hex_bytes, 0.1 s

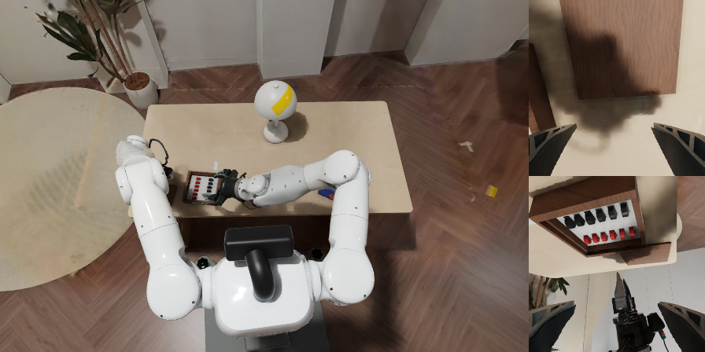R -211 1106 553, -80 50 34, -39 0 -92, 83. L -431 1175 634, 5 98 17, -98 2 18, 70. Camera 1251, 0 88 47, 100 0 0

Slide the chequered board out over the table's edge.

8027FB8008048008070287FE81784B7F280E7EC2DB
